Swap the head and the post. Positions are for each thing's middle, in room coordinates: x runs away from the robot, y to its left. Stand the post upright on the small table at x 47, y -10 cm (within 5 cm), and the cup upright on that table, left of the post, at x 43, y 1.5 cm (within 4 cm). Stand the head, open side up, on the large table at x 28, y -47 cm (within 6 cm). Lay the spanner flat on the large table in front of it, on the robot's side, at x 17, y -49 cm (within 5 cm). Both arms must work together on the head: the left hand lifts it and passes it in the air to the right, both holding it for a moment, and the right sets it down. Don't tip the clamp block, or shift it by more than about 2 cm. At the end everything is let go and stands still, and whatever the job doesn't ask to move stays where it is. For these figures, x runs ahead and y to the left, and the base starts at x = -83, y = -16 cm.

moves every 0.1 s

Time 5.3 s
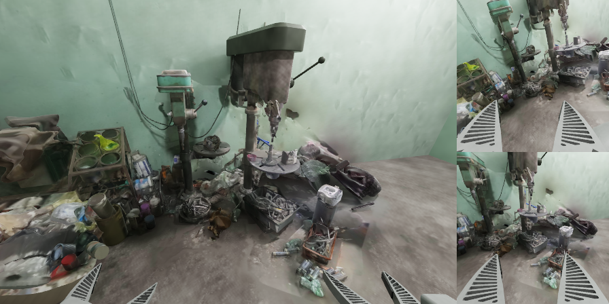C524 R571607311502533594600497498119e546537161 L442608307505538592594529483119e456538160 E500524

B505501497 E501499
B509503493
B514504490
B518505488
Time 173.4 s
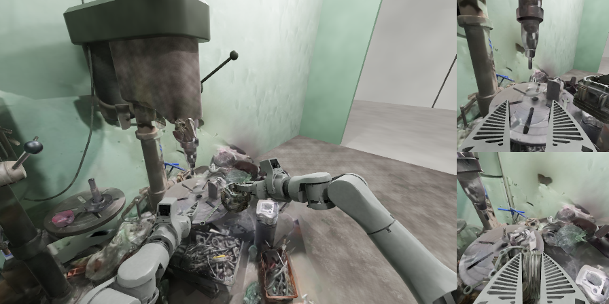C524 R516611405451545574585506552034e590597281 L458617380504526597600502495079e426607227 E500524

R488500491500499501490 L489499488
R488502490 L489500488499498500500
R488502490 L489499487
R488501490500499501490 L489499487499498500500
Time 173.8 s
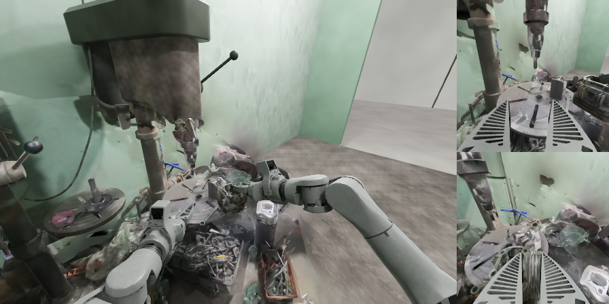C524 R512611402450545574585507553034e589599280 L455616376503526596600502497079e425606222 E500524

R491502492 L492500490
R491501493 L491500491500498500500
R489499494 L489499489
R487500492500499501490e500501498 L487497488500498500500
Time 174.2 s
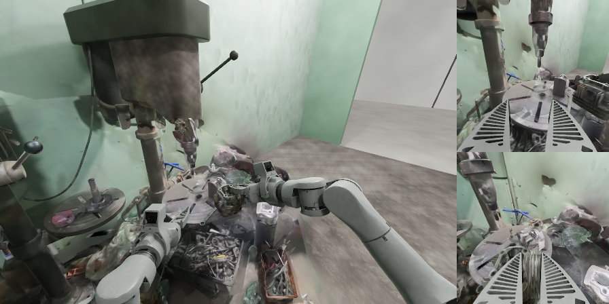C524 R509611400450544574584508553034e587600278 L452616372501527596600502499079e425604218 E500524

R487502491e501500498 L489497488
R490500494 L490498488500498500500
R490499494500499501490 L490498487e504496484
R488499493 L488497488500498500500
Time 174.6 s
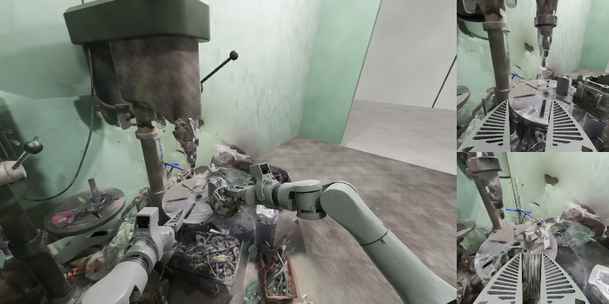C524 R506611398449544574584508553034e587600278 L449615368499527596600502500079e425603213 E500524

R490499494 L492498491
R490500496 L492498491500498500500
R489501497 L489497490
R488500498 L487496488
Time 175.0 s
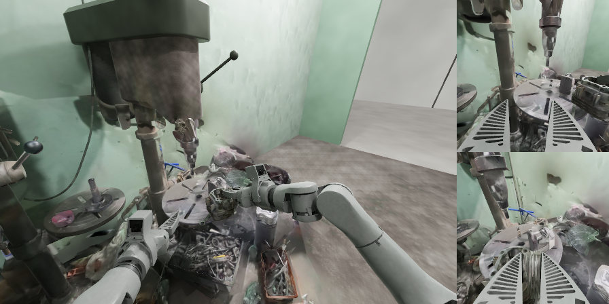C524 R502612396448544573584509554034e585601278 L445614363497528596600503502079e425601208 E500524

R489499499500499501490 L490496488500498499500
R490499500 L491497488
R489498500 L488497488500498500500
R488496501 L489497487
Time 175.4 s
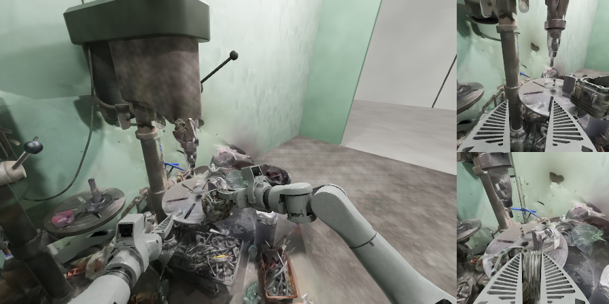C524 R498613396447544572583510555034e583601278 L441613359495528596600502504079e425598203 E500524

R492496502 L493497491
R491496503501499500490 L497499496
R487497504e496497508 L499499499
R484496505 L499498499
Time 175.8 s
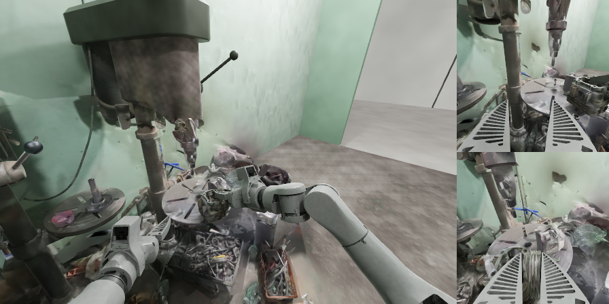C524 R494613396447544572583509556034e581601280 L440613357495528596600502504079e425596200 E500524

R485495505501499500490 L499498499
R484495505 L499498500
R490495504 L499498500
R490495505501499501490 L499498500
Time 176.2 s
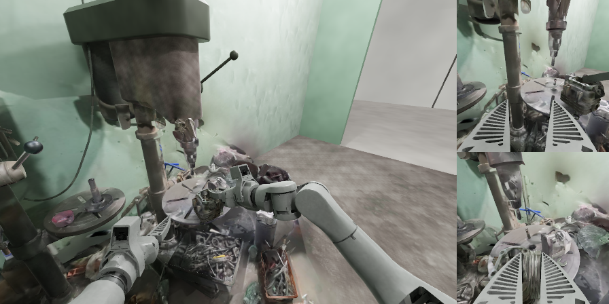C524 R489613397446544571582509556034e578601282 L440613357495528596600502504079e425596200 E500524

R488497507 L499498500
R485497506 L499498500
R484495506500498500490 L499498500
R486495506
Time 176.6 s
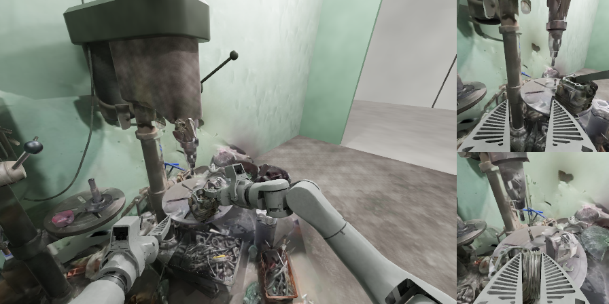C524 R484614399445544571581510557034e576600284 L440613357495528596600502504079e425596200 E500524

R488495508
R488498509
R487497511501499501490
R486495511
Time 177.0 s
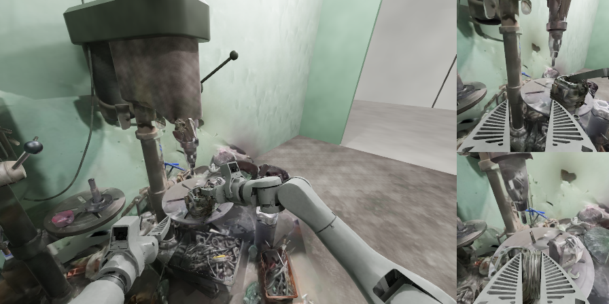C524 R480614402444545570581510558034e573598287 L440613357495528596600502505079e425596200 E500524

R491495508
R492495508501499500490
R491497511
R489496513501498500490
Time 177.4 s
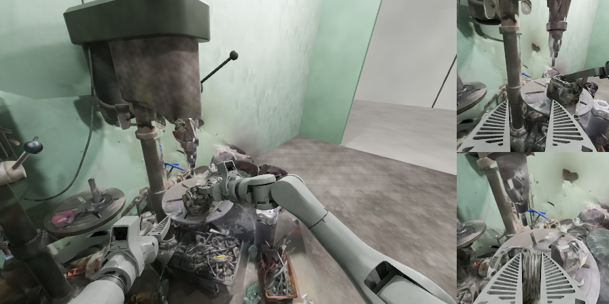C524 R477615406443545569580510559034e570597290 L440613357495528596600502505079e425596200 E500524

R489495514
R493494510
R493494509
R490496511
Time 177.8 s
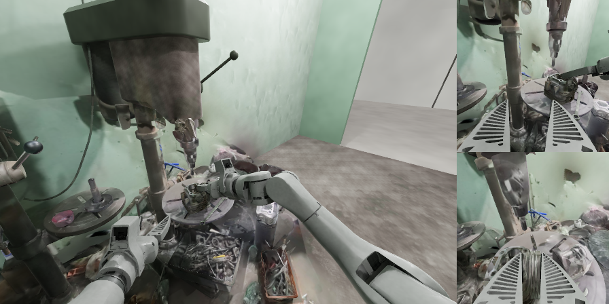C524 R475615409443544569580509560034e568595293 L440613357495528596600502505079e425596200 E500524

R489496513501499501490
R489495513
R493495509
R492495509501499500490
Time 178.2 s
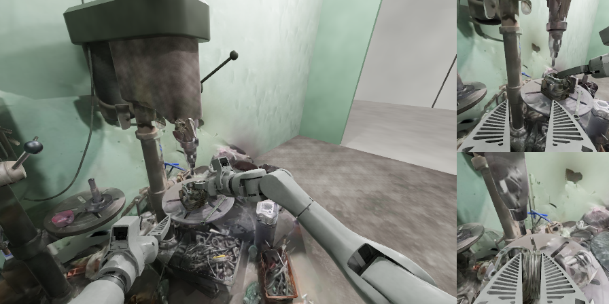C524 R471616414442544569579510560034e565592296 L440613357495528596600502505079e425596200 E500524

R491496510
R491495511
R491494511501499500490
R491495509
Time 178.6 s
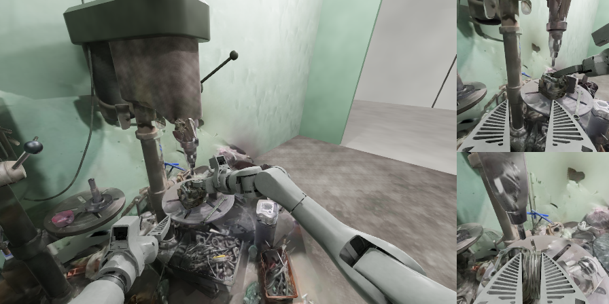C524 R469616417442544568579509561034e563590298 L440613357495528596600502505079e425596200 E500524

R492495509
R493496508501499501490
R493496507
R494496507
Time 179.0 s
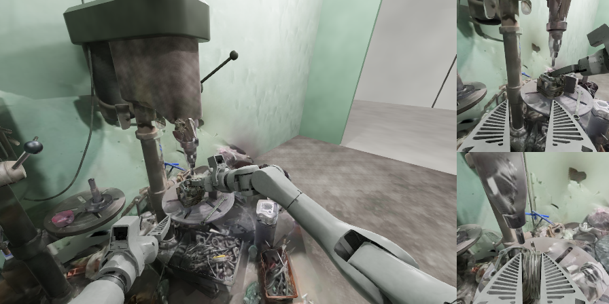C524 R467617420441544568578510562034e561588300 L440613357495528596600502505079e425596200 E500524

R494495506
R494495505
R495495503
R496497503
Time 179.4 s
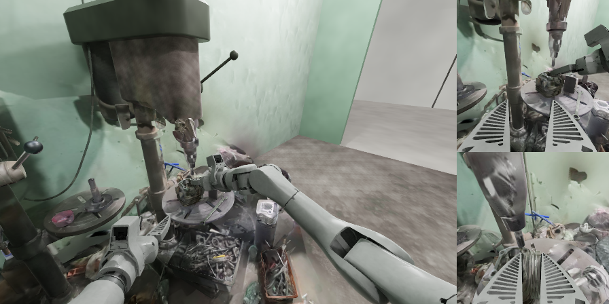C524 R466617422441544568578510562034e559587301 L440613357495528596600502505079e425596200 E500524

R496498504
R495498504
R495497504
R496497503
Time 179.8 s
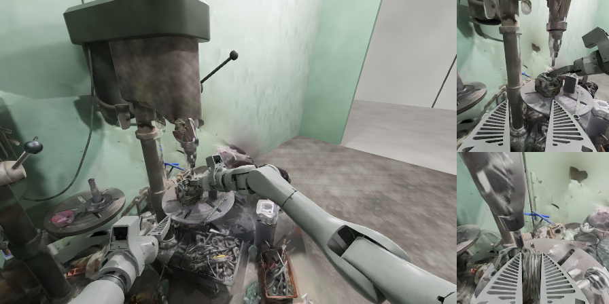C524 R465618423441544568578510562034e558587301 L440613357495528596600502505079e425596200 E500524

R496498502
R496499502
R497499502
R498499502
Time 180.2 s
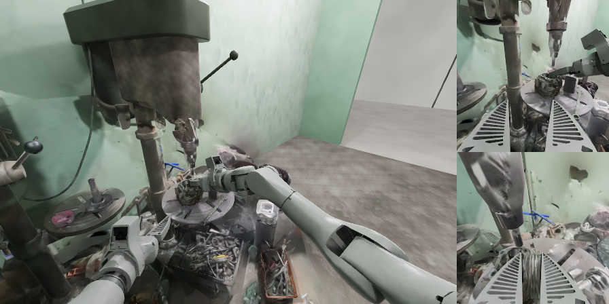C524 R464619423441544568578510562034e558587301 L440613357495528596600502505079e425596200 E500524

R497499501
R497500500
R498499500
R498499499
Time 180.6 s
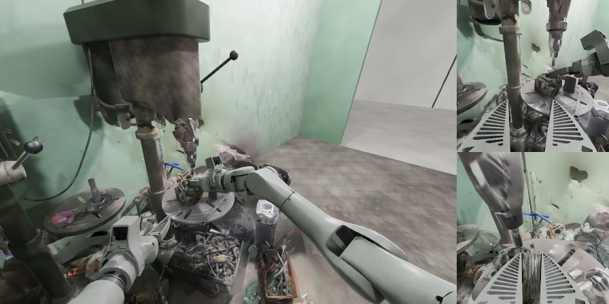C524 R464619424441543568578510562034e558587301 L440613357495528596600502505079e425596200 E500524

R498499499
R498499499
R498499499
R498499499
R498499499
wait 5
R500499500500499500515
R500499501500499500515
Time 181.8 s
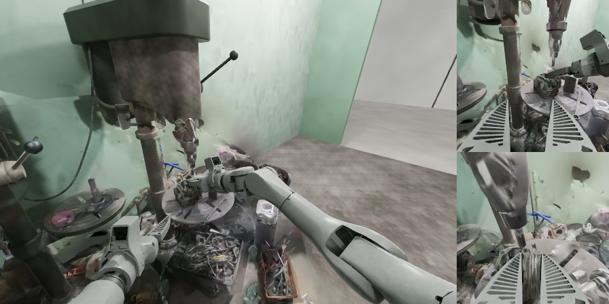C524 R463618423440543567577510563040e558587301 L440613357495528596600502505079e425596200 E500524

R502500502500500499514
R504504501
R504505501
R504505501
R504505500
R508499496
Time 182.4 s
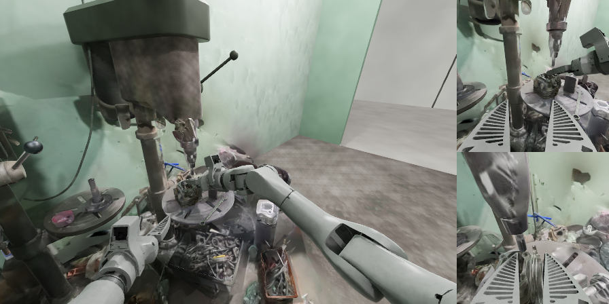C524 R463617423440542567577509563047e558586302 L440613357495528596600502505079e425596200 E500524

R512494491
R516493488
R517496485
R521498481
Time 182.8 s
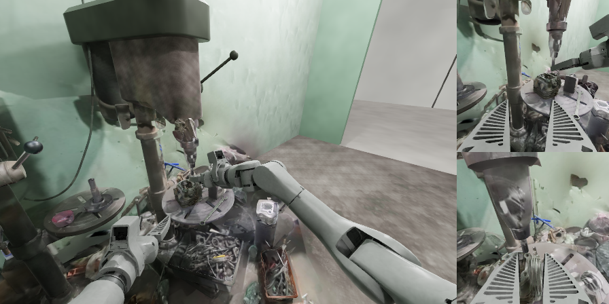C524 R466611420440542568577509563047e562588301 L440613357495528596600502505079e425596200 E500524

R524500476
R526503473
R525506474
R522508478
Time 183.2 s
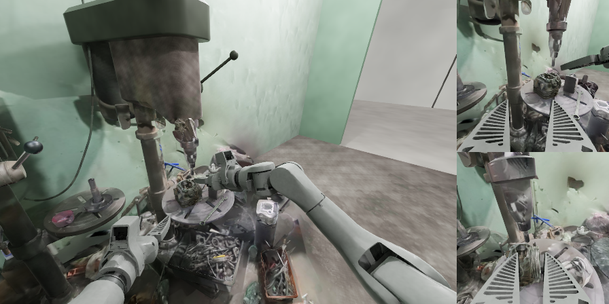C524 R475607410439542568577509563047e570592295 L440613357495528596600502505079e425596200 E500524

R514509487
R512508489
R513506489
R513507489
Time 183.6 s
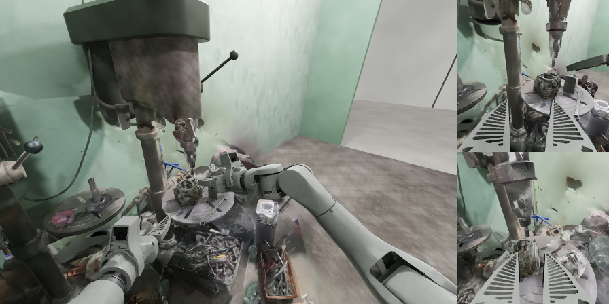C524 R479606406440542568577509563047e573594293 L440613357495528596600502505079e425596200 E500524

R511508490e503506491
R510508492
R507509492
R507508493
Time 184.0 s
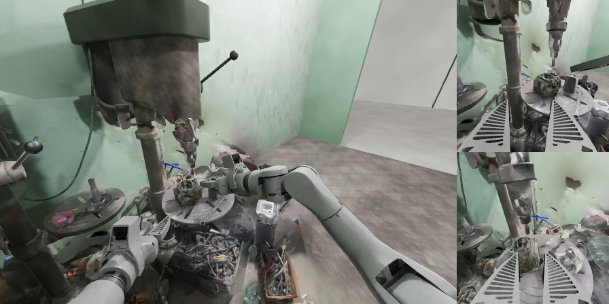C524 R481606403440542568577509563047e574596291 L440613357495528596600502505079e425596200 E500524

R508507494
R508507495
R507508495
R507508496
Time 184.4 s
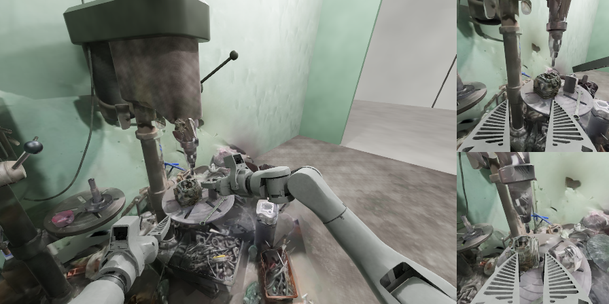C524 R482605401440542568577509563047e576596290 L440613357495528596600502505079e425596200 E500524

R506508498
R505508499
R504508499
R504508499
R504508499
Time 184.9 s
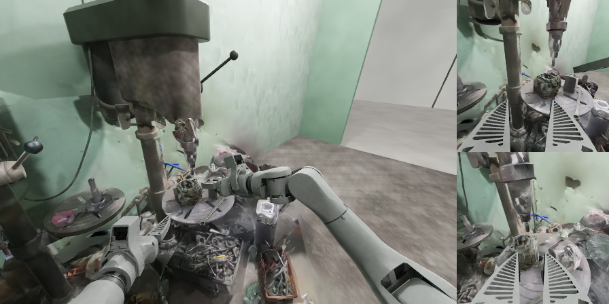C524 R482606401440543568577509563047e576596289 L440613357495528596600502504079e425596200 E500524

R503506499
R502504499
R502502500
hold
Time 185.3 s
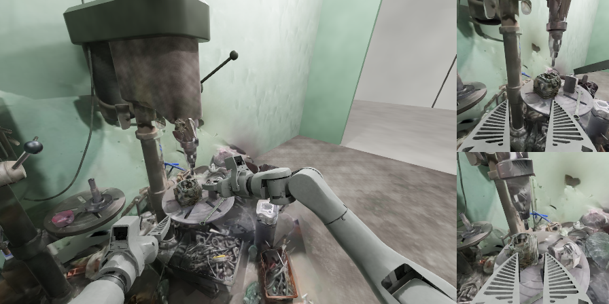C524 R483607401440543567577509563047e576596289 L440613357495528596600502504079e425596200 E500524

hold
hold
hold
hold
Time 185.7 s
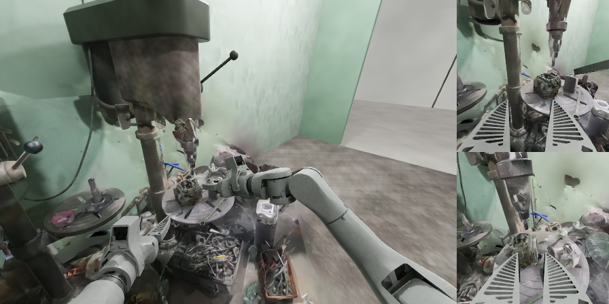C524 R483607401440543567577509563047e576596289 L440613357495528596600502504079e425596200 E500524

hold
hold
hold
hold
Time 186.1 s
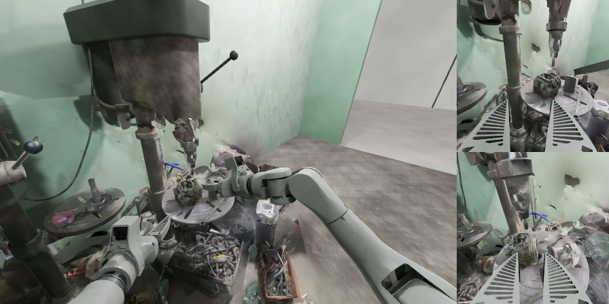C524 R483607401440544567577509563047e576596289 L440613357495528596600502504079e425596200 E500524

hold
hold
hold
hold
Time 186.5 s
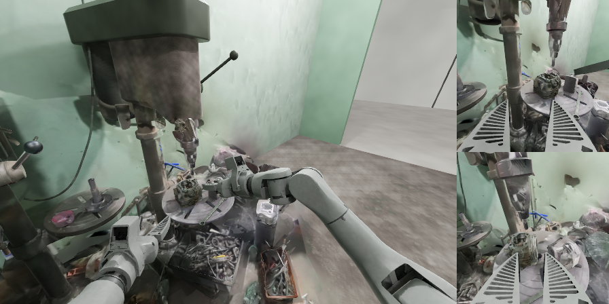C524 R483607401440544567577509563047e576596289 L440613357495528596600502504079e425596200 E500524

done
